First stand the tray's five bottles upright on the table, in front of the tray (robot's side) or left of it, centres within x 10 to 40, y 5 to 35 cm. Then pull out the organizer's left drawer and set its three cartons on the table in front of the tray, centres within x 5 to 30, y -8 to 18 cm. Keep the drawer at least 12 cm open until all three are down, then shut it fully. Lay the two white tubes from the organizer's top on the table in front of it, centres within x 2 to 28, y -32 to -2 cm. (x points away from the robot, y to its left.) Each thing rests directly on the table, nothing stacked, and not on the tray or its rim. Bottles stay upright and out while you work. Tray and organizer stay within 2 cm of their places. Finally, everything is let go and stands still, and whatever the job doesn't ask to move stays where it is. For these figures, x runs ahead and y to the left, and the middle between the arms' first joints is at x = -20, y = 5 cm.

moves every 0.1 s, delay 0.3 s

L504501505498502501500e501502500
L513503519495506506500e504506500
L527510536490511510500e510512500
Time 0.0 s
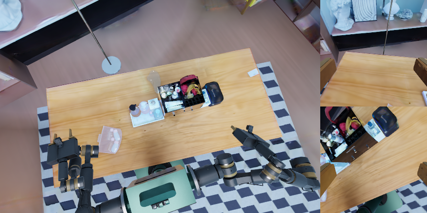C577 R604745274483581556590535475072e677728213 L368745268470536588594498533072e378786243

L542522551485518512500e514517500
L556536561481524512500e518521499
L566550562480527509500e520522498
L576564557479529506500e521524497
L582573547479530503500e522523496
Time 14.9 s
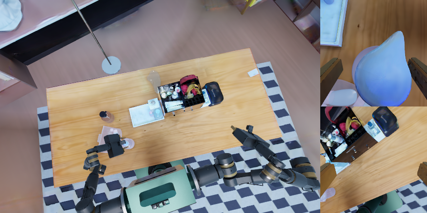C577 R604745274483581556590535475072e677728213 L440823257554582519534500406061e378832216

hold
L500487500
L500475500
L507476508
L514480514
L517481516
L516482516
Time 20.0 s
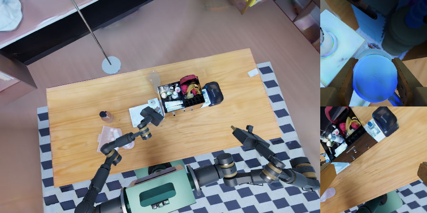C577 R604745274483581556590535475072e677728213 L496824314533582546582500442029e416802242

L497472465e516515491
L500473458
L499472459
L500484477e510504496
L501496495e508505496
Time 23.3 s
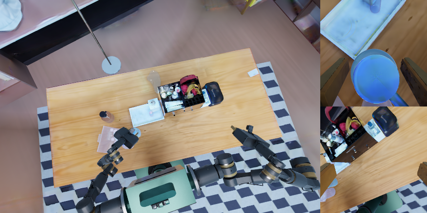C577 R604745274483581556590535475072e677728213 L454827277534582545580500440050e401835219

hold
L500487500
L500475500
L507475508
L513479516e521483516
L508489510e515491508
L503497502
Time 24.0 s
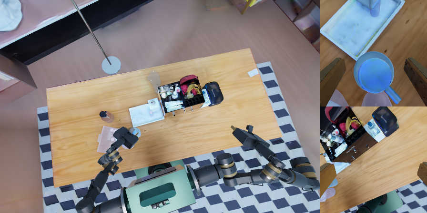C577 R604745274483581556590535475072e677728213 L454821278534583545580500440054e403832223

hold
hold
L503500502e501498502
L510502508498498500500e502494505
L519506516497495501500e505489509
L525509523496493502500e507485512
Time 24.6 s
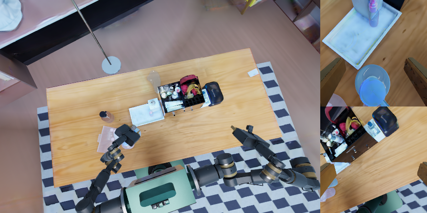C577 R604745274483581556590535475072e677728213 L458817281534582545580500440054e408827227

L529512527495491502500e509481514
L528513529496490502500e509480515
L527516531497489502500e509478515
L523517530498488502500e509479513
L518517527498489503500e510479512
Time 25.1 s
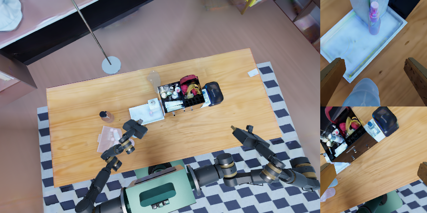C577 R604745274483581556590535475072e677728213 L469822293527586543587497451054e411821232

L512514524499491503500e509481510
L507510519500492502500e507485507
L504506511500495501500e504491504
L501502504e502496502
hold
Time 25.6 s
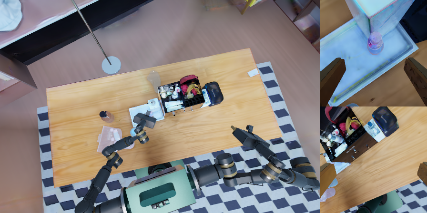C577 R604745274483581556590535475072e677728213 L479831307515589544595499470054e415811238

hold
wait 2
L503513506e502502499
L508539518e504508495
L507545519e505509494
L502524507e503505497
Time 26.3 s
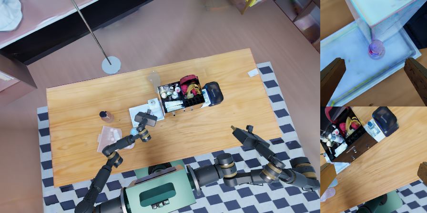C577 R604745274483581556590535475072e677728213 L480832310513589545596500473054e416809239

L500505500
hold
hold
hold
L500500500500500500495
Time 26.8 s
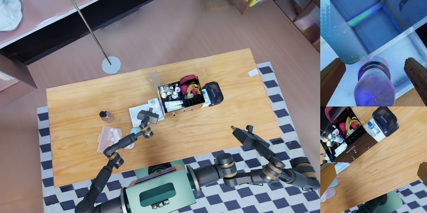C577 R604745274483581556590535475072e677728213 L482845315513589544596500473054e417812238

L500500500500500500495
L500500500500500500491
L500500500500500500491
L500500500500500500491
L500500500500500500491
L500500500500500500491
L500500500500500500491
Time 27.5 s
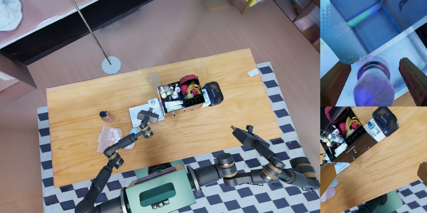C577 R604745274483581556590535475072e677728213 L482845315513589544596500473042e417812238

L500500500500500500491
L500500500500500500491
L500500500500500500491
L500500500500500500491
L500500500500500500491
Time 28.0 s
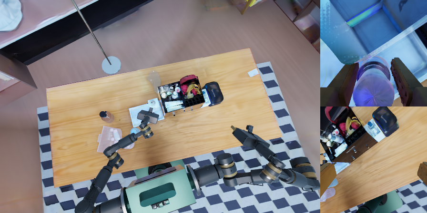C577 R604745274483581556590535475072e677728213 L482845315513589544596500473027e417812238

L500500500500500500495
L500500500500500500495
L500489500500500500495
L500478500500500500505
L482472494e502504497
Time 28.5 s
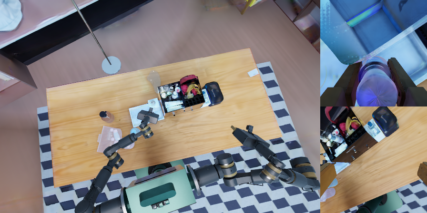C577 R604745274483581556590535475072e677728213 L482845315513589544596500473022e417812237

L464470488e493514493
L461472485
L459471487
L457471487
L457469487e486501500
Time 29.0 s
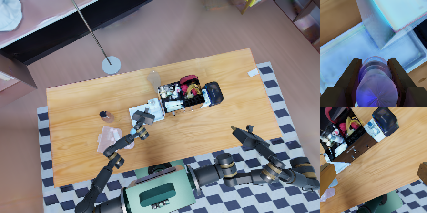C577 R604745274483581556590535475072e677728213 L473832311513589544596500472022e416813237

L459471487e488500500
L460472486
L475482493
L495495500
hold
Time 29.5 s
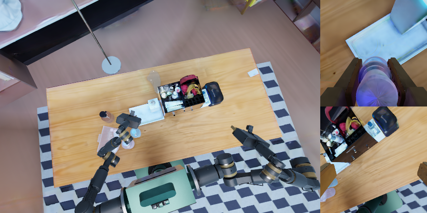C577 R604745274483581556590535475072e677728213 L451816303513589544596500472022e406813237

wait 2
L497505500500502500500e494502499
L491517502500506501500e479508494
L481532502500510502500e461514487
L474543499500512501500e447518480
L469550493500513501500e438518472
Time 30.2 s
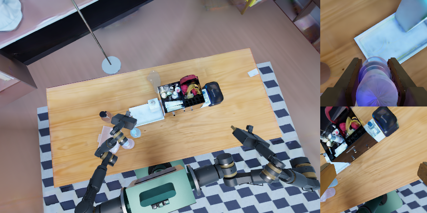C577 R604745274483581556590535475072e677728213 L446815302514588544595500470022e400813236

L467550487500513501500e438514469
L470545483499513500500e444509468
L475535483498510500500e457504473
L485520489499505500500e475501484
L492508496e490500493
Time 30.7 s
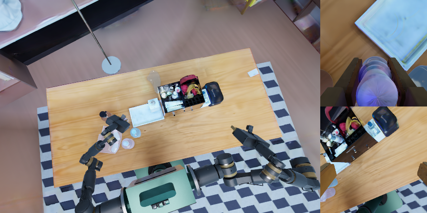C577 R604745274483581556590535475072e677728213 L433837299525588540585501447022e374821225

L497502499
hold
hold
hold
L500503500
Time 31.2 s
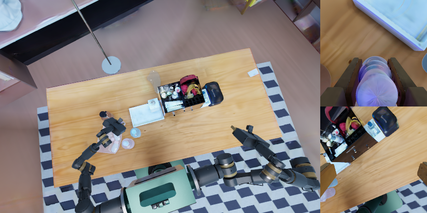C577 R604745274483581556590535475072e677728213 L427845295527589538581500441022e364822218

L500506500
L500506500
L500505500e510510497
L500503500500500500527e510509498
L502501499499500500527
L500500499500500500518
L500500501500500500507
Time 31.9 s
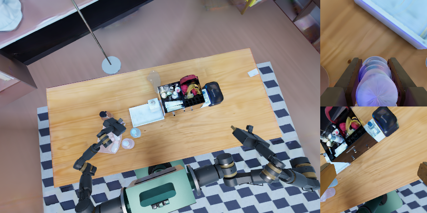C577 R604745274483581556590535475072e677728213 L427848295527589537581500441026e365824217

hold
hold
hold
L500487500
L500475500
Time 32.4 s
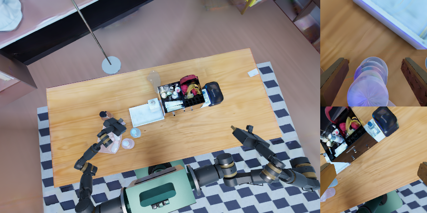C577 R604745274483581556590535475072e677728213 L427848295527589537581500441048e366824217

L508475506
L517480510
L520482511e523494518
L521481512e525494517
L513489507
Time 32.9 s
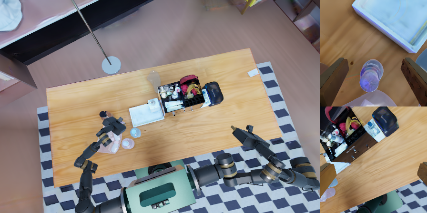C577 R604745274483581556590535475072e677728213 L429839296527589537581500441048e368820222

L504497502
hold
hold
hold
hold
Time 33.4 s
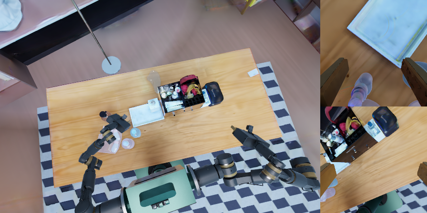C577 R604745274483581556590535475072e677728213 L437834300528589537580500440048e376817228

L503498503e502498502
L513493511501503499500e507492509
L525486520501506498500e514483517
L535479527502508498500e521474524
L544472531503510497500e526466527
L549467531502511497500e530460528
L551464530503511497500e533456526
L552462526504510497500e533455522
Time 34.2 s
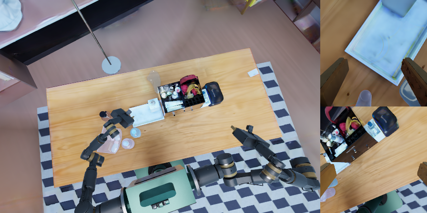C577 R604745274483581556590535475072e677728213 L448828309534587536574499433048e382809235

L546466519503508498500e531458517
L541469515503507498500e528463512
L530477510502506499500e521472507
L517486505501503500500e513483504
L506494502e504494501
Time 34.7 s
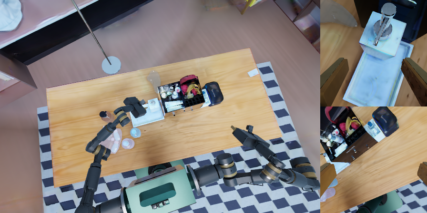C577 R604745274483581556590535475072e677728213 L473811323545583533561499421048e397789247

hold
hold
hold
hold
L508512506e507504500
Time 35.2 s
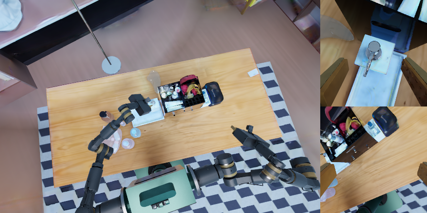C577 R604745274483581556590535475072e677728213 L481805325547583532557500418048e404782248

L521536516500501500500e521509499
L524542515e524510498
L512521504e511506499
L503504499
hold
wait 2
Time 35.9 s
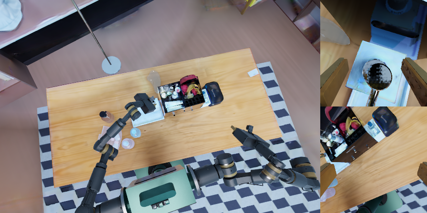C577 R604745274483581556590535475072e677728213 L488818330547583531557499418048e410784248

L500500500500501500492
L500500500500501500492
L500500500500500500484
L500500500500500500484
L500500500500500500484
L500500500500500500484
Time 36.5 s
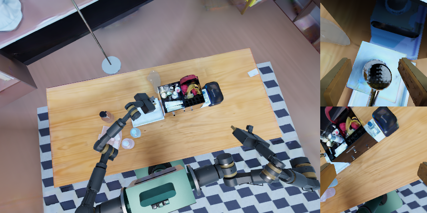C577 R604745274483581556590535475072e677728213 L488818330547582531556500417039e410784248

L500500500500500500485
L500500500500500500488
L500500500500500500490
L500500500500500500494
L500500500500500500494
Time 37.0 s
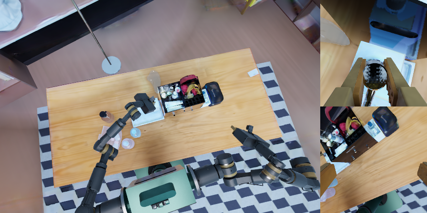C577 R604745274483581556590535475072e677728213 L488818330547582531556499417015e410784248

L500489500500500500494
L500478500
L481472496
L463470492e477506499
L454470493e475508498
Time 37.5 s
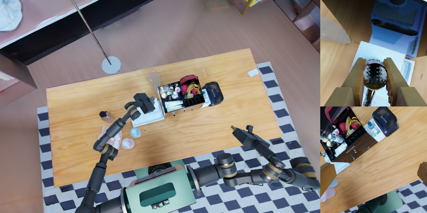C577 R604745274483581556590535475072e677728213 L487816330546583531556499417015e409783248

L457471492
L456469492
L455470492
L456470492e479496497
L456470492e483495497
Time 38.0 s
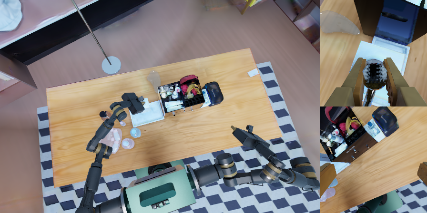C577 R604745274483581556590535475072e677728213 L468800325547583530556499417015e399782248

L476482495
L494494500
hold
hold
hold
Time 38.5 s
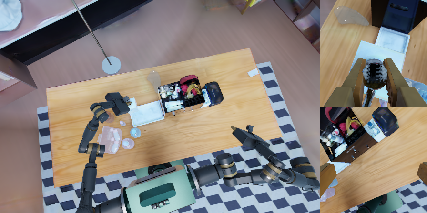C577 R604745274483581556590535475072e677728213 L449787321547583531556499417015e389779247

hold
L491509501e491507497
L469531501501501499490e469523489
L447557496e447539478
L439573488499501500490e440544468
L445569481499502501490e445537465
L462549483e464523474
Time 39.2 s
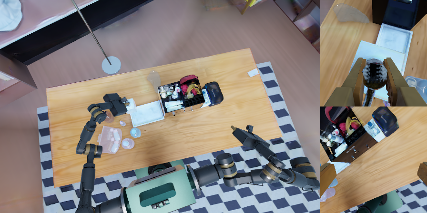C577 R604745274483581556590535475072e677728213 L442795321548582532555500416015e382784244

L484521492e486509489
L497504498
hold
hold
hold
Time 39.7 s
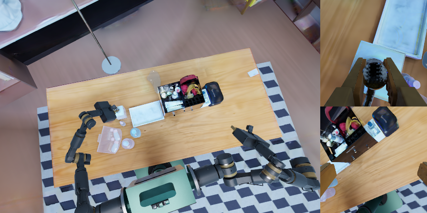C577 R604745274483581556590535475072e677728213 L422819315548582530554500416015e361798231

L500503500
L500506500
L500506500
L500505500
L500503500499501500526
L500501500499501500526
L499500500500500500519
L500500500500500500507
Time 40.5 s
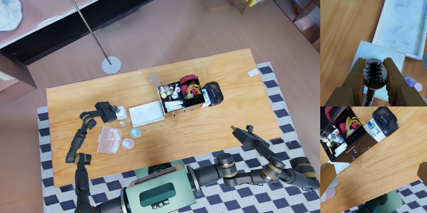C577 R604745274483581556590535475072e677728213 L423821315549582530553499415018e362800231

hold
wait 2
L495488497
L490475494
L491474495501500500533
L492480496501500500533
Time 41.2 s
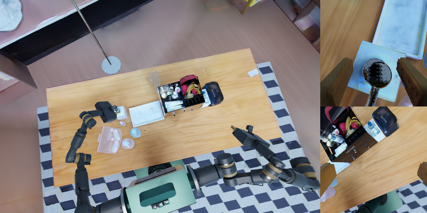C577 R604745274483581556590535475072e677728213 L423820315549582529553499415040e361799231

L496490498500500500524
L498497500500499500512
hold
hold
hold
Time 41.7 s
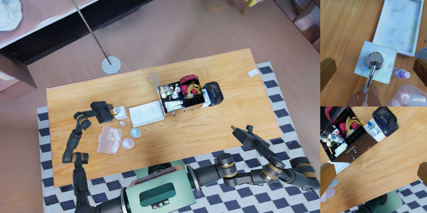C577 R604745274483581556590535475072e677728213 L420811313549582530553500415072e359794231

hold
L495495497500499499500e497500498
L480481486500495497500e486502490
L461467472500490495500e474503479
L447457459500486494500e466504471
L439456449501484496500e464503465
L440460443503484499500e465502462
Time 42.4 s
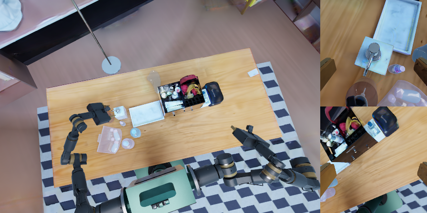C577 R604745274483581556590535475072e677728213 L413805308550580533557497418072e355795228

L446466444504485501500e469500463
L459477453504488503500e476499470
L475488472503492503500e486499481
L490496490501497501500e495499492
L498499498
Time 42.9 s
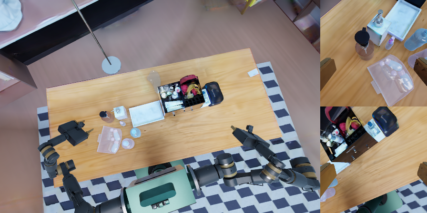C577 R604745274483581556590535475072e677728213 L384784280542577549578497437072e338796211

hold
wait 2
R500500502500501499500e499498501
R501501509500503497500e496491503
R501503518500505495500e492483507
R500505526501507493500e488476512
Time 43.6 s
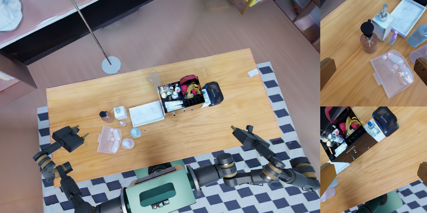C577 R604745274483581556590535475072e676727213 L380782275538577551581500441072e335795206

R499507532502508490500e483469517
R497509537502508487500e477464524
R493512541502506486500e472462532
R486517545503503485500e467463540
R479522544504500485500e463466546
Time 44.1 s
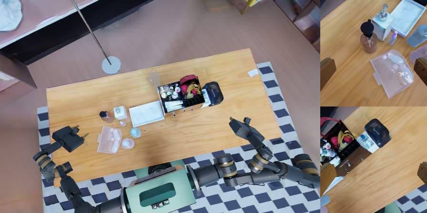C577 R604747288501580560591525465072e670716220 L380782275538577551581500441072e335795206

R471529542503496485500e458471552
R462538538502492486500e454478559
R454544532501488488500e452486562
R446555522498484491500e451496564
R442562511496482494500e451506563
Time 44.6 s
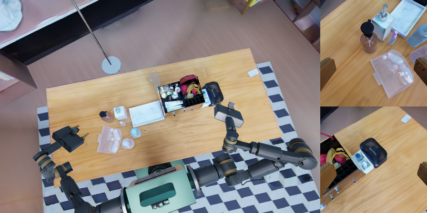C577 R592758311522572566594503466072e650699243 L380782275538577551581500441072e335795206

R441566498494481496500e452514561
R443565486492481499500e455520555
R447564476490482501500e459526550
R452558469490484502500e462528543
R460548467490486503500e468527534
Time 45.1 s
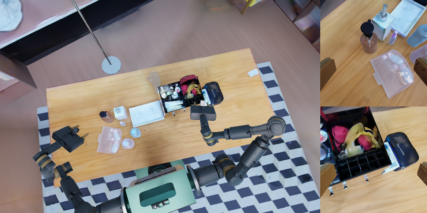C577 R562788318508572569600492497072e625699274 L380782275538577551581500441072e335795206

R469538468491488503500e476523525
R478528473493492502500e481519518
R488515484496496501500e489511510
R496505494e497504503
hold
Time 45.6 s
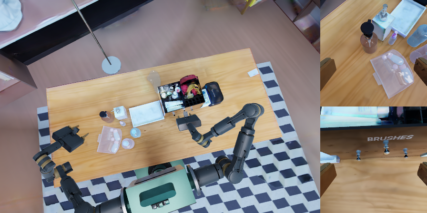C577 R540813302487583555597499525072e608712293 L380782275538577551581500441072e335795206

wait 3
R499504503e495502502
R498516509502502499500e481507507
R496531515505504498500e462514512
R493542517507504498500e448521514
R490547517508502499500e442526512
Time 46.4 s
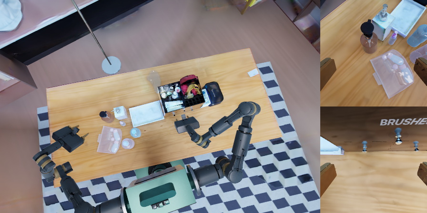C577 R537818300486584553596500527072e602715296 L380782275538577551581500441072e335795206

R487550514509499501500e438531508
R484547509509497502500e441532504
R483540504507495503500e448531500
R485531500505494503500e462524497
R491519499503495502500e477515497
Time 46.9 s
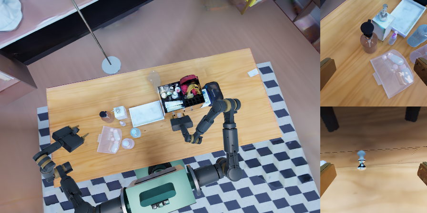C577 R532840309487575565598497522072e577727301 L380782275538577551581500441072e335795206

R496507498e491505498
R500501499
hold
hold
hold
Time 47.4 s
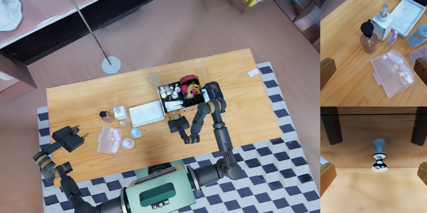C577 R526851309480570569596500529072e561736301 L380782275538577551581500441072e335795206

R500502504500500500491
R500505507500501500491
R501503504500501500482
R500501501500500500482
R500500500500500500482
R500500500500500500482
R500500500500500500482
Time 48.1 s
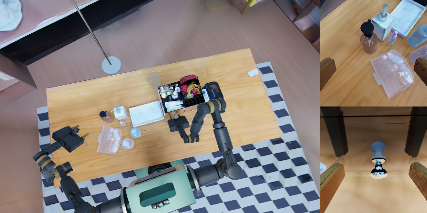C577 R526852311480570569596500528053e561737301 L380782275538577551581500441072e335795206

R500500500500500500482
R500500500500500500482
R500500500500500500484
R501500500500500500488
R500500500500500500489
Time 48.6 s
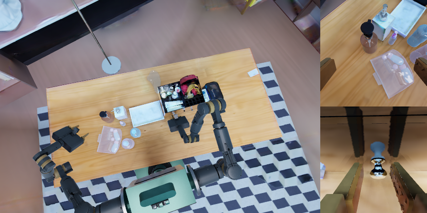C577 R526852311480570569596500528019e562737301 L380782275538577551581500441072e335795206

R500500500500500500494
R500500500500500500494
R502500494499500500494
R503500488
R504500487
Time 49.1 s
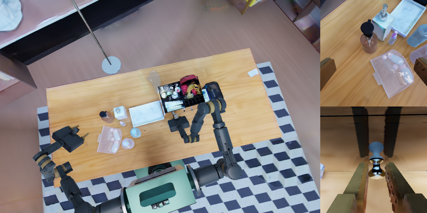C577 R527852311480570569596500528014e562737301 L380782275538577551581500441072e335795206

R504501487499500499490
R504501486
R503500486499500500490
R503500486
R504500487499500500490
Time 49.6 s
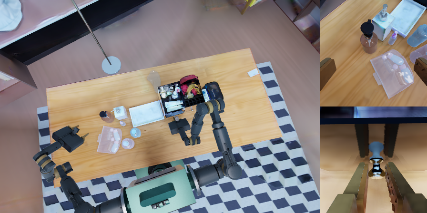C577 R528852306480571568596500528014e560739301 L380782275538577551581500441072e335795206

R503501491
R502501492497500499490
R503500488495500498490
R504500487496500499490
R504500486496499499490
